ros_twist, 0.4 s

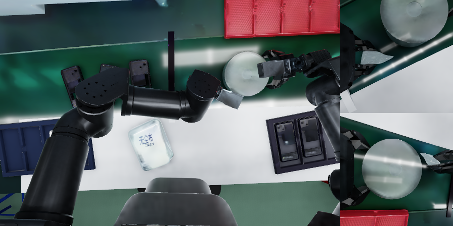R 362 -332 10, -5 28 -96, 98 18 0, 98. L 293 -96 9, -3 -8 -100, -91 41 -1, 41. Camera 276 -8 861, -9 5 -99, 0 -100 -5

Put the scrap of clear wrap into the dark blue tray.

right_twist: {linear: {x: 0.000, y: 0.000, z: 0.000}, angular: {x: 0.00, y: 0.00, z: 0.00}}
right_gripper: {position: 0.096}
left_twist: {linear: {x: -0.002, y: 0.000, z: 0.092}, angular: {x: 0.00, y: 0.00, z: 0.00}}
left_gripper: {position: 0.033}
